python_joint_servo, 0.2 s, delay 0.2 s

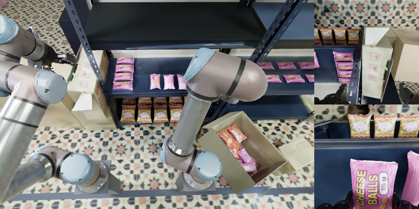R joints 64 -67 124 -173 -78 -22, 611 -357 610, 49 0 -87, 0 100 0, 63. L joints 72 -127 112 -103 -81 -16, 374 336 993, 50 1 -87, -3 100 -1, 88. Camera -147 -35 1507, 53 -3 -85, -3 -100 2
right.servo_j([1.123, -1.165, 2.156, -3.014, -1.361, -0.392])
right.gripper.move(0.063)
left.servo_j([1.260, -2.216, 1.955, -1.800, -1.407, -0.285])
left.gripper.move(0.088)

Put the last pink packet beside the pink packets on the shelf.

right.servo_j([1.123, -1.137, 2.159, -3.045, -1.362, -0.389])
